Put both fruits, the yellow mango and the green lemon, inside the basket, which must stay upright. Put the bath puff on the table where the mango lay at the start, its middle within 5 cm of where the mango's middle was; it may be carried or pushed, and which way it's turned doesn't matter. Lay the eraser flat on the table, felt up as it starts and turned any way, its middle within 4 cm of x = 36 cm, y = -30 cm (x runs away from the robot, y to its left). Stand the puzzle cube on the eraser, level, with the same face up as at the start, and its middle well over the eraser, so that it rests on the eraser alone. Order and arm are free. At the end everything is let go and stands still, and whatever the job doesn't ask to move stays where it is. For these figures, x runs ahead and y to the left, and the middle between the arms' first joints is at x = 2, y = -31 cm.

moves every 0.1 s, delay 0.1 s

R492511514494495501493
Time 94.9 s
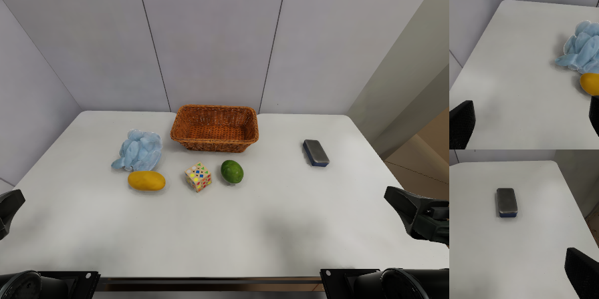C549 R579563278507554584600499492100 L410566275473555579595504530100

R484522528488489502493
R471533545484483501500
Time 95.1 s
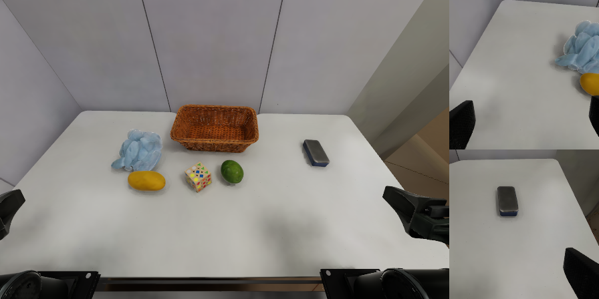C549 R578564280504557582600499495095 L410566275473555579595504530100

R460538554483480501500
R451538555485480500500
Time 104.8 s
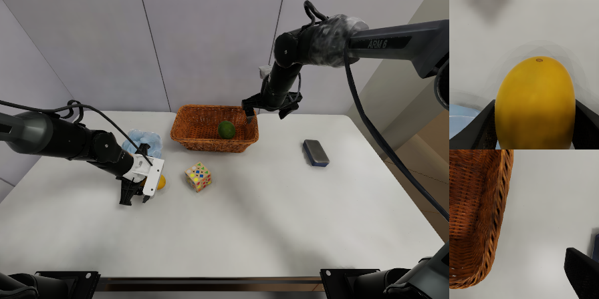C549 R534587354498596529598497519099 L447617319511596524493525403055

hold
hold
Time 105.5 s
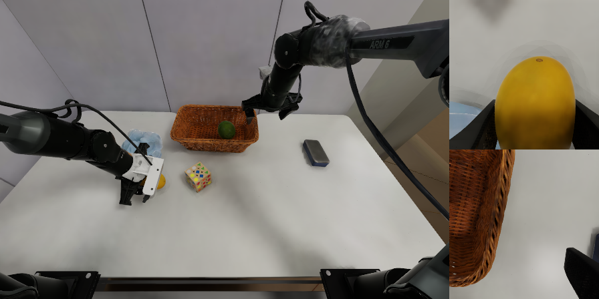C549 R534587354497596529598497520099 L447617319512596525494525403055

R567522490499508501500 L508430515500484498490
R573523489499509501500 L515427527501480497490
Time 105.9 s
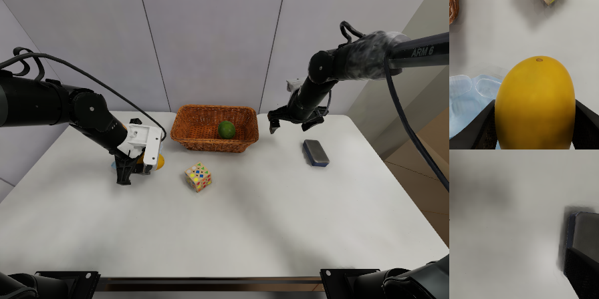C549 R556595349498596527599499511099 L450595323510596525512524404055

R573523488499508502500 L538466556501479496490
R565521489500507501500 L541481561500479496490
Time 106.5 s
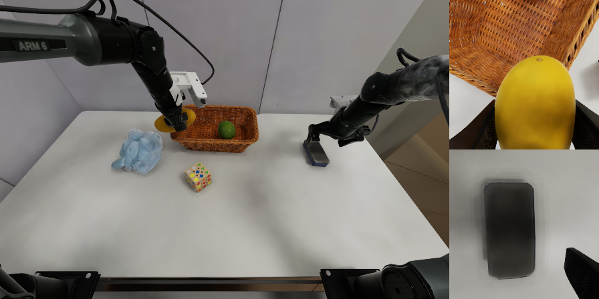C549 R584603343499597526600501500099 L468584349508596528543522413055

R502503499 L532525555501479497490
R502503499 L521546542500479497490
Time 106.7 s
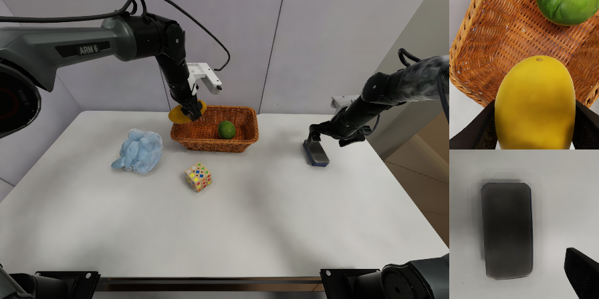C549 R585603343499596526600501499099 L476585361507595529556521420055

R502503499 L513557533500480497490
R501503499 L507551523501487498490
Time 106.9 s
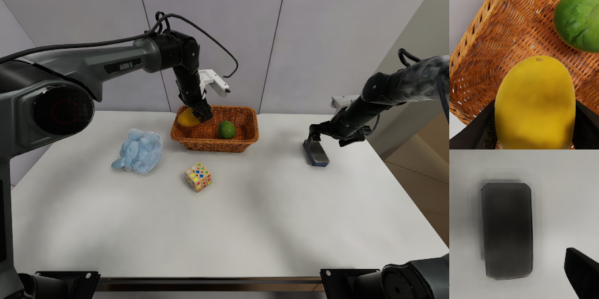C549 R585603343499596526600501499099 L479595367504596528565519426055

R501503500 L506541521504493498490
R501502499 L505523517505498499490
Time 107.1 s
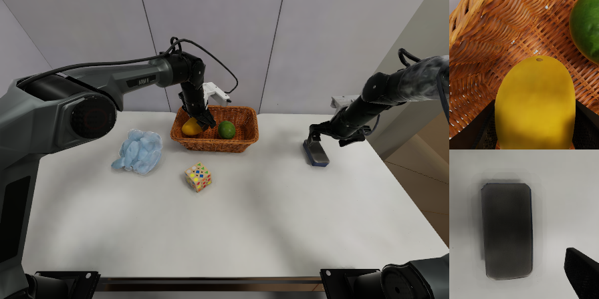C549 R585603343499596526600501500099 L480605369502597526571517431055

R501502500 L504513514505500499490
L503504510504500499490
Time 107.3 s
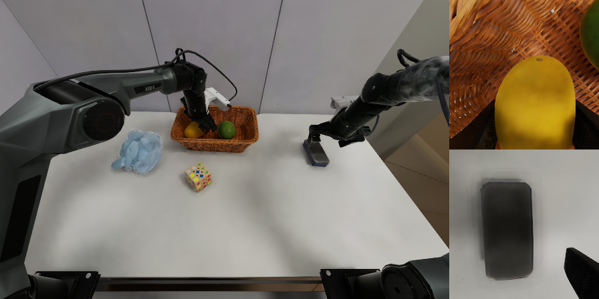C549 R585604343499597526600501500099 L480610370502596527571517432055

L502499508503500500490
L502497506503500500490
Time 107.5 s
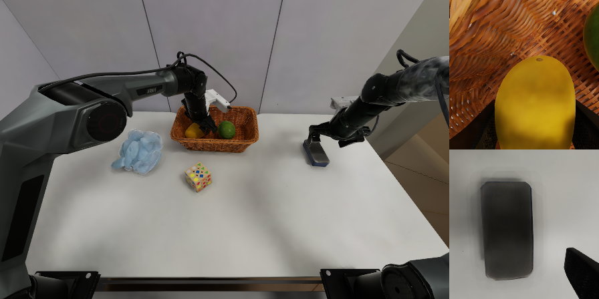C549 R585604343499597526600501500099 L481611371503596528571518432055

L502496506
L502495507503500500490
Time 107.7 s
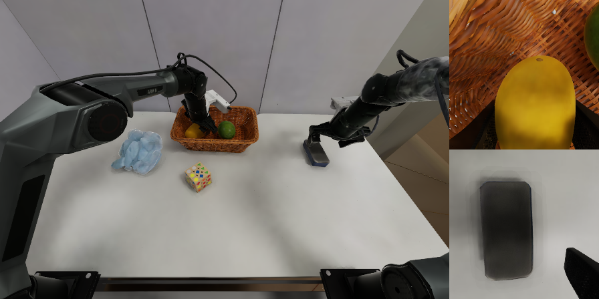C549 R585604343499597526600501499099 L480612371502596528571518432055

L502495507503500500490
L502495506503500499490
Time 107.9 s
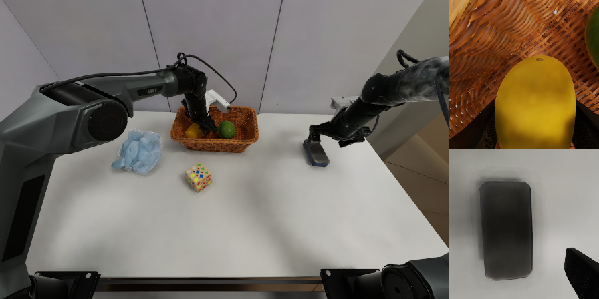C549 R585604343499597526600501499099 L480612371502596528571518432055

L502495504
L502497503
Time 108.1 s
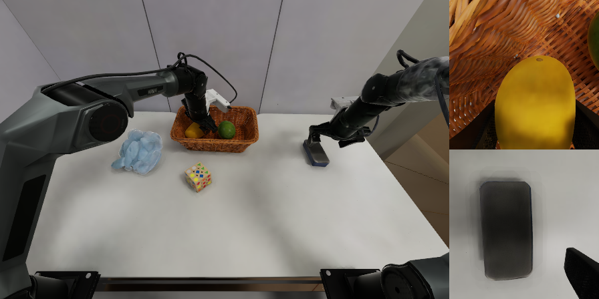C549 R585604343499597526600501499099 L481611372502596529571519433055

L501497501
L500497501
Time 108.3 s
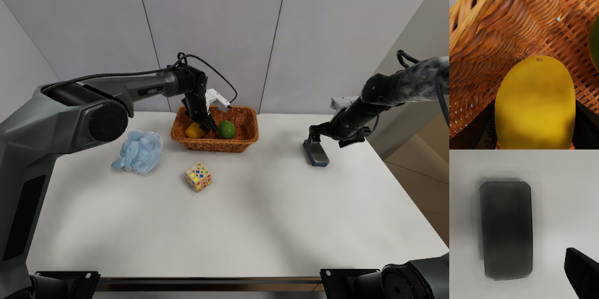C549 R585604343499597526600501499099 L481611372503595530572519433055

L500498501
L500498500
L501498500
hold
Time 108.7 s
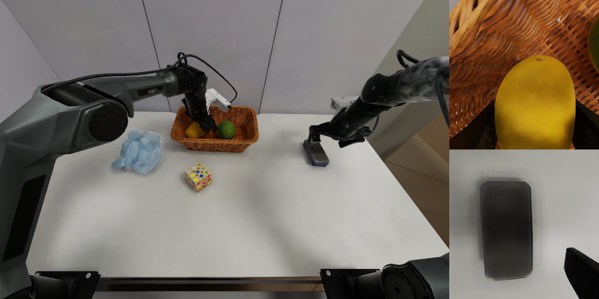C549 R585604343499597526600501499099 L481611373503595530572519433055

hold
hold
hold
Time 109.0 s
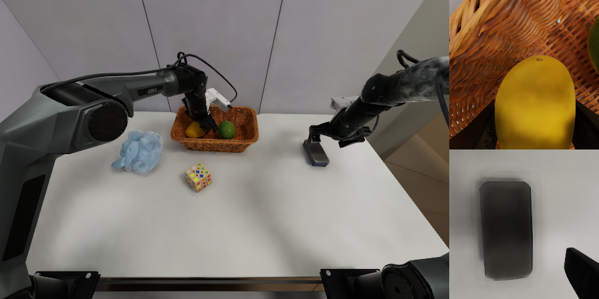C549 R585604343499597526600501499099 L481611373503595530572519433055

hold
hold
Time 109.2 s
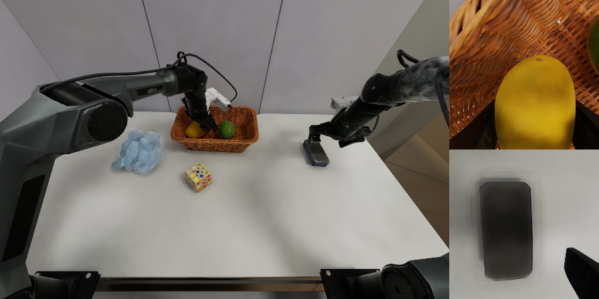C549 R585604343499597526600501499099 L481611373503595530572519433055

hold
R500515504 L499501500500500501535
R501529508500501501500 L500501500500500501535
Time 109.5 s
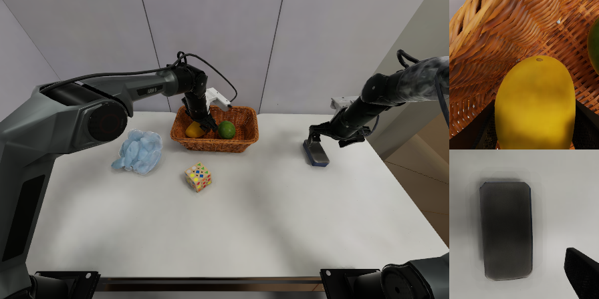C549 R585604343499597526600501499099 L481611373503595530572519433058

R501538511 L499484494500500500529
R501539511 L499467487499500500509
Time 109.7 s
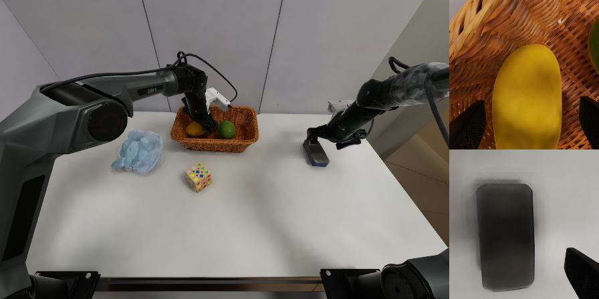C549 R585609345499597525600501499099 L481610373503595531571520433085

R500531509 L494448474497501498511
R500523507 L489439463494502497510
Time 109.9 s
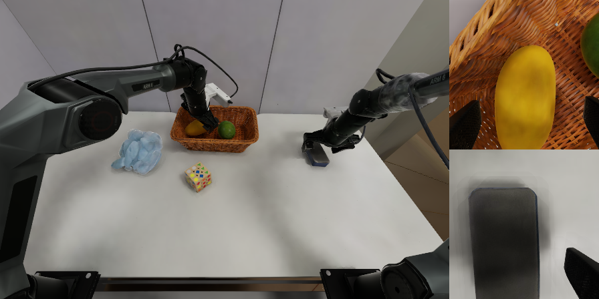C549 R585614346499597525600501499099 L481606372503595532572520433089

R500511505 L489454445492503496505
R500504503 L491471431491503495500
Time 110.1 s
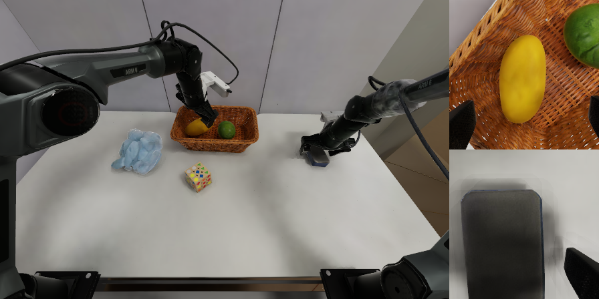C549 R585620347499597525600502499099 L480592366506595531571518432099

R500500502502500500496 L499498422491503495500
R499500502 L510514421492503494500
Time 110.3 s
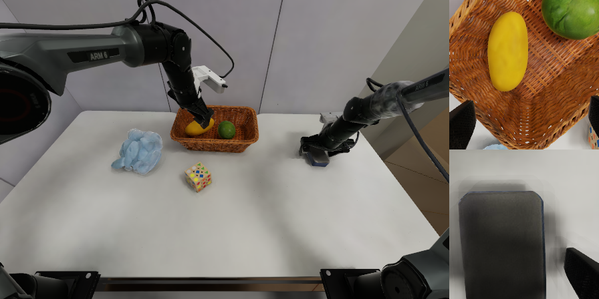C549 R585620347499597525600502499098 L477587355508596527571513431099

R499500501501500500484 L514527423493503492500
R499500499500500500486 L510533425494502492500
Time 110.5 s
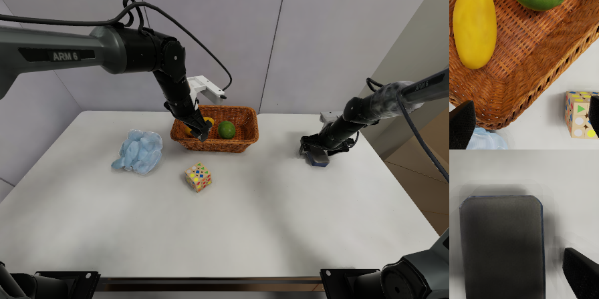C549 R585620348499596526600501499093 L478589341511597523569509428099

R499500499500500500478 L501533436495501493500
R499501499500500500484 L496530445496501493500
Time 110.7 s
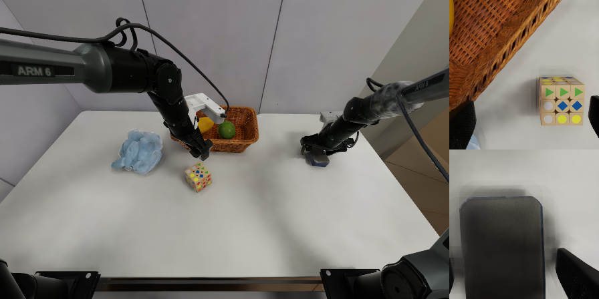C549 R585620348499596526600501499079 L479594329515597519568504427099

R499500499500500500460 L497519468497500495500
R499500498500500500460 L500509485498500497500
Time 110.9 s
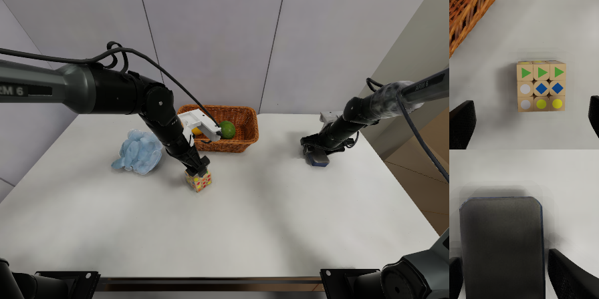C549 R585620348499596526600501499068 L478598322517597518568501427099

R499500498500500500460 L502503496
R500500499500500500460 L502502498
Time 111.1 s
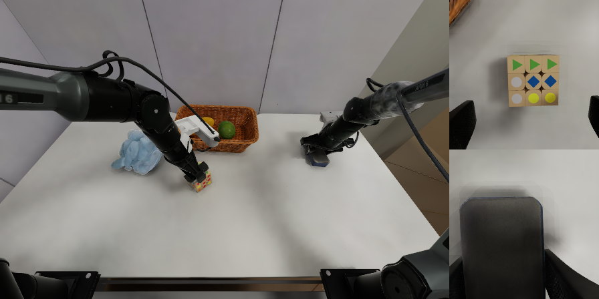C549 R585620348499596527600501499057 L478600318519597517568499427099

R500500499499500500460 L502503498
L501503498
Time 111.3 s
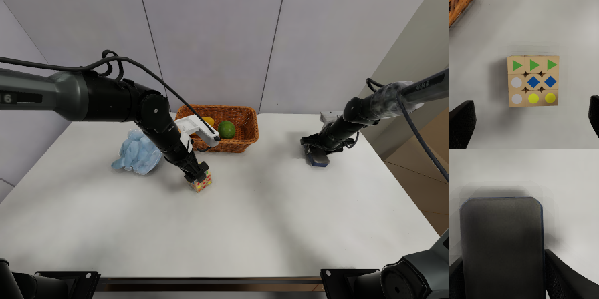C549 R585620348499596527600501499057 L478599318519597517568499427099

L501503498
L500503498
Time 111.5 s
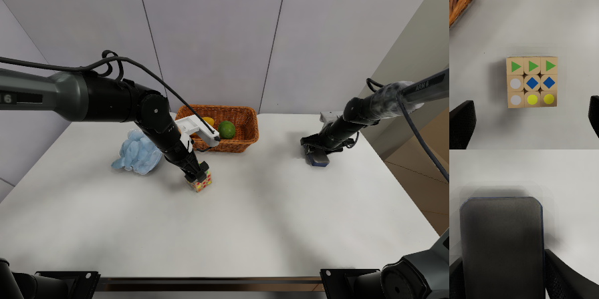C549 R585620348499596527600501499057 L479599318520597517568499427099

L500502499
L500502499
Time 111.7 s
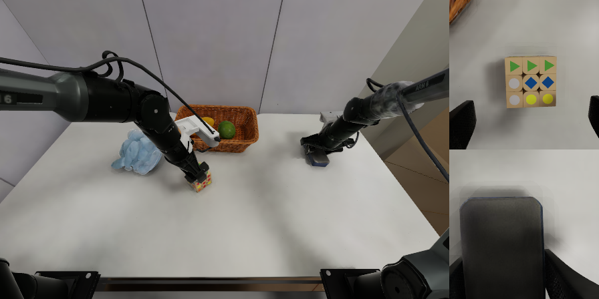C549 R585620348499596527600501499057 L479600318520597516568498427099

hold
hold
hold
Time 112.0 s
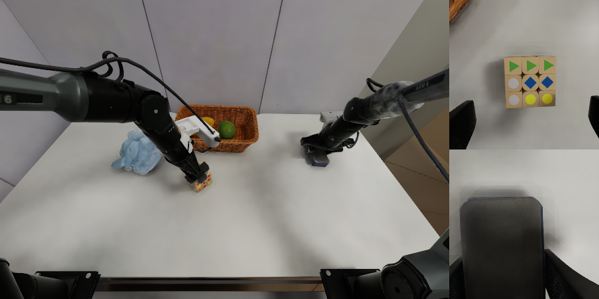C549 R585620348499596527600501499057 L479600318520597516568498427099

hold
hold
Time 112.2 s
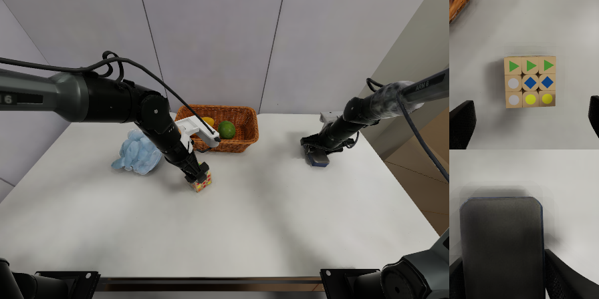C549 R585620348499596526600501499057 L479600318520597516568498427099

hold
hold
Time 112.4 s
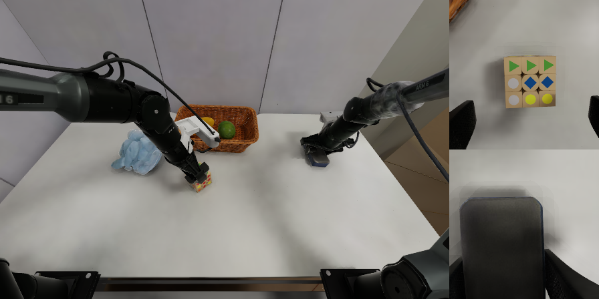C549 R585620348499597526600501499057 L479600318520597516568498427099

hold
L503515502
L506531505
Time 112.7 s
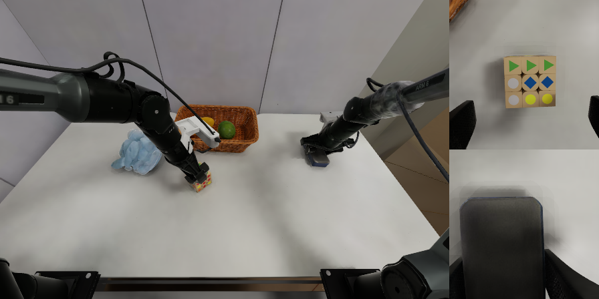C549 R585620348499597526600501499057 L479600318520597516568498427099

L508541507
L509542508
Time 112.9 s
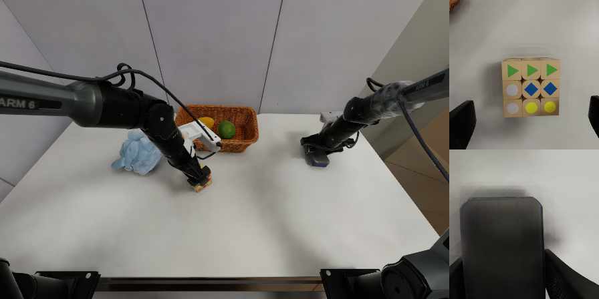C549 R585620348499597526600501499057 L480606319519597516568498427099

L508532507
L507523506
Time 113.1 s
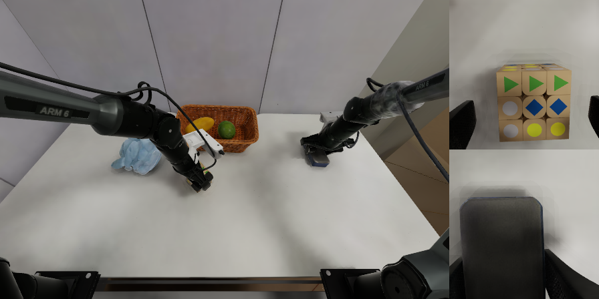C549 R585620348499597526600502499057 L481613319519597515568498427099

L504511504
L503504502
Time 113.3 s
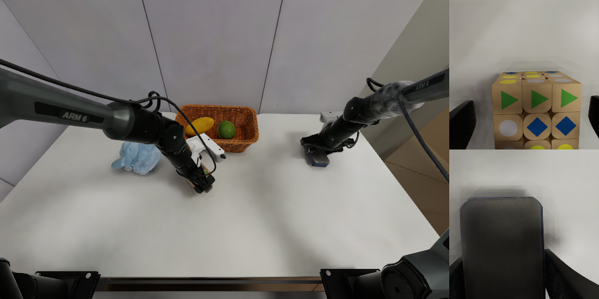C549 R585620348499597526600502499057 L482617320519597515568498427099

L501500501501500499496
L501500501
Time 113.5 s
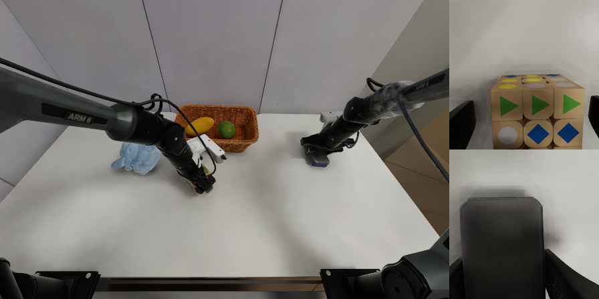C549 R585620348499597526600502499057 L482618320520597516568498427098

L501499501500500500484
L500499501500500500486
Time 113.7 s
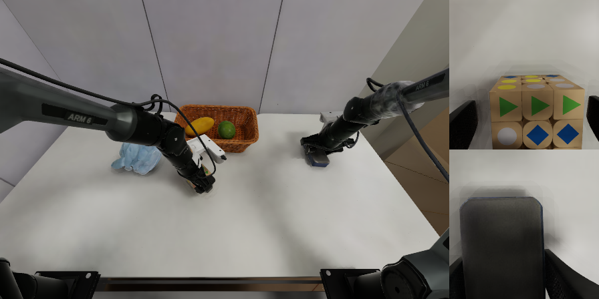C549 R585620348499597526600502499057 L482618320520597516568498427092

L500499501500500500477
L500499501500501500484
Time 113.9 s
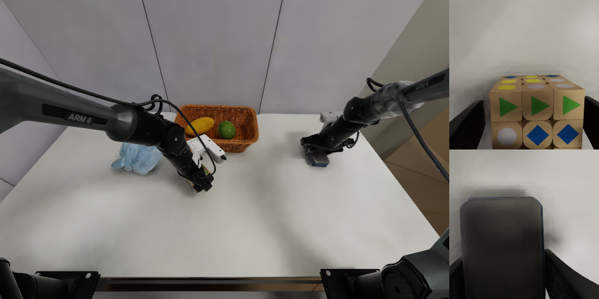C549 R585620348499597526600502499057 L482618320520597516568498427079

L500499501500500500460
L500499501500500500460
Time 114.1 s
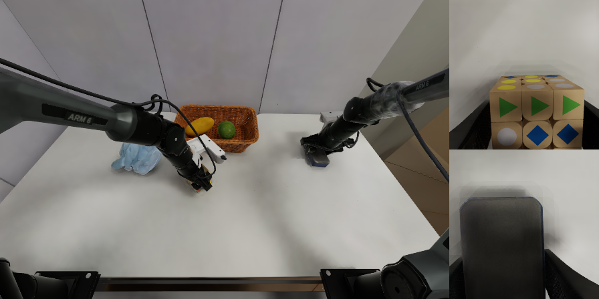C549 R585620348499597526600501499057 L482618320520597516568498427067

L500499501500500500460
L500499501500500500460
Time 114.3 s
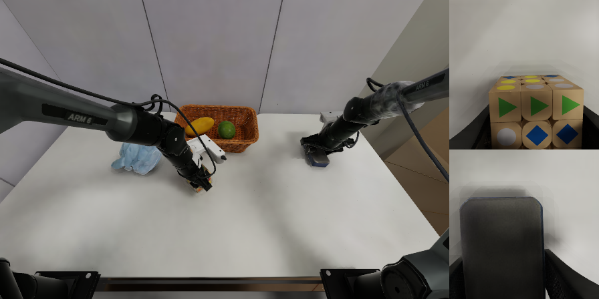C549 R585620348499597526600501499057 L482618320520597516568498427055

L500499501500500500460
hold
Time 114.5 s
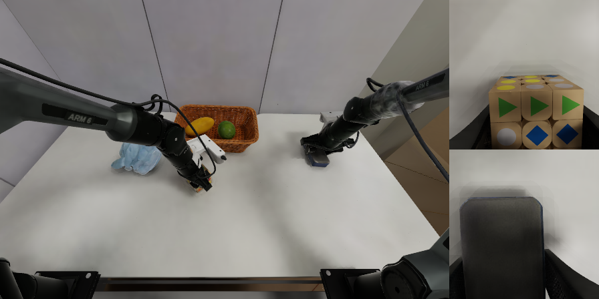C549 R585620348499597526600501499057 L482618321520597516568498427055

R496492490 L497485499499496500490
R492484481 L493472497499491501490
R473484465 L475464491498480503490
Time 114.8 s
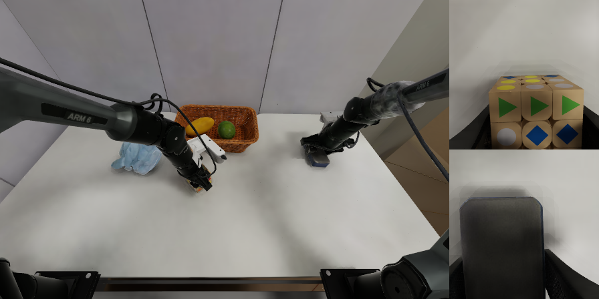C549 R585619347499597526600501499057 L482616320520597515569497428055

R455488455 L459463487498471504490
R441495452 L444474482498465505490
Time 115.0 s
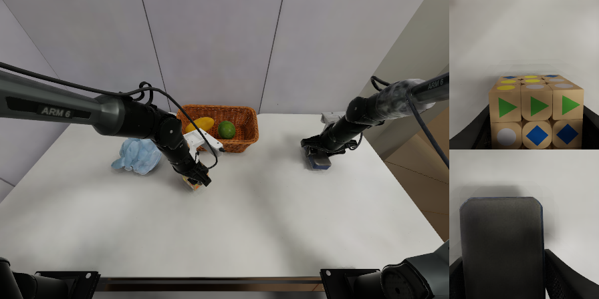C549 R581617341499597525600501499057 L479610318517597516577497436055

R437497455 L435486478498462506490
R433496464502501501490 L431494477499461506490
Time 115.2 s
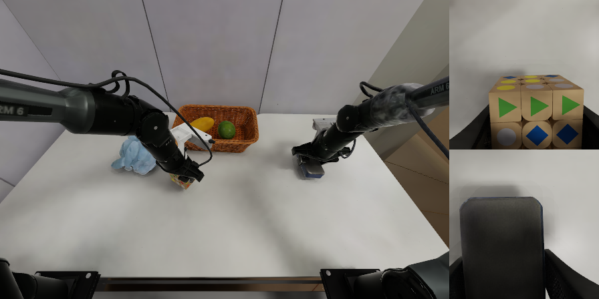C549 R571616332500597524600500499057 L471605315511598518588498452055

R430495470503502502490 L431497477501461506490
R427495478503502502490 L439498481502466505490
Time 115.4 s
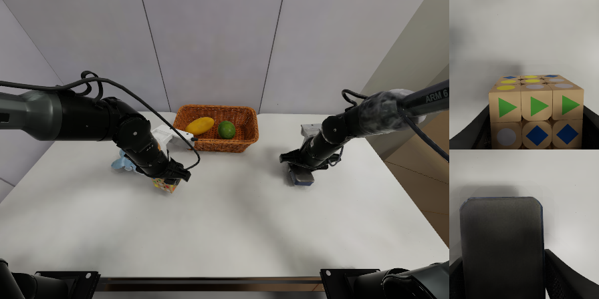C549 R560616326500597524600500500057 L460604311504598518596501472055

R425495482502502502490 L447498483502470505490
R425494489 L467499490502482503490
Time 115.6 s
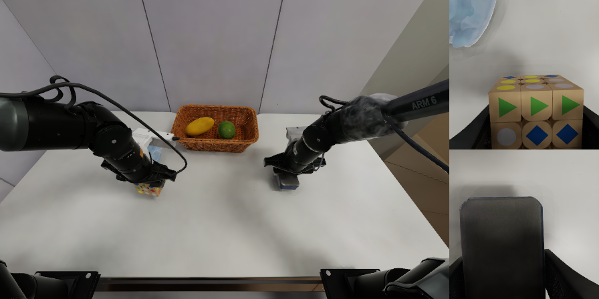C549 R547615323499597526600501500057 L451604307498598519599504491055

R424495496 L482499495502490502490
R425495503 L491499498501497501490
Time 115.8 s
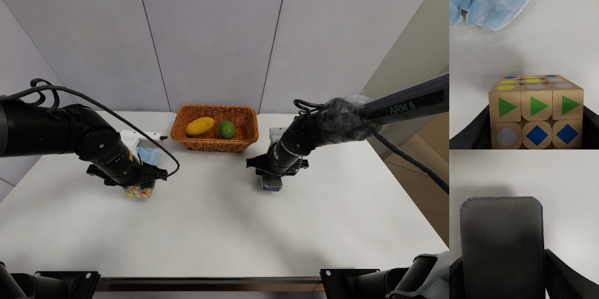C549 R535614322498596527600502499057 L447604306494598520600505501055

R425496507499501501490 L494499499
R426496510 L495500499
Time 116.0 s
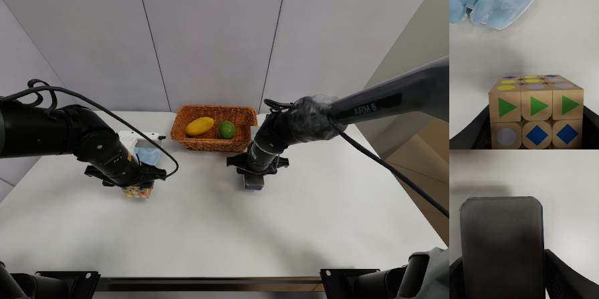C549 R522614323498596528600502499057 L446604306494598520600506502055

R426497509 L495500499
R442507507 L496500499
